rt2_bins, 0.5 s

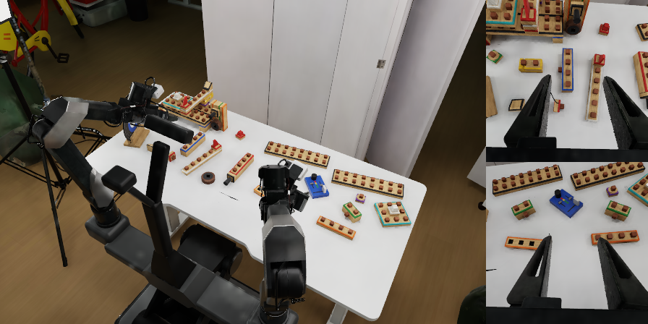R 261 -260 212, 87 -4 -49, -8 -99 -7, 48. L 329 283 222, 83 -8 -55, -3 -100 9, 58. Camera -457 -517 1042, 61 38 -69, 53 -85 0

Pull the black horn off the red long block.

0 140 182 113 123 125 126 128 155 78 116 127 168 126 99
